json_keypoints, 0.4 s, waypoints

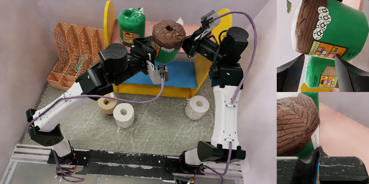R 385 -187 500, 69 72 -1, 72 -69 0, 0. L 318 -78 521, 69 -72 -1, -17 -15 -97, 55. Camera -127 -50 933, 52 1 -85, 7 -100 2
{"right": {"points": [302.1, -274.1, 501.3, 377.7, -180.3, 500.0, 392.2, -194.1, 500.0]}, "left": {"points": [235.6, 8.7, 522.2, 312.1, -83.6, 484.3, 324.9, -72.5, 557.7]}}

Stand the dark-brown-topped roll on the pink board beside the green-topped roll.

{"right": {"points": [302.5, -260.8, 519.9, 365.8, -158.5, 524.7, 381.8, -170.4, 525.5]}, "left": {"points": [262.9, -10.2, 503.9, 331.3, -109.3, 467.9, 344.0, -98.8, 540.8]}}
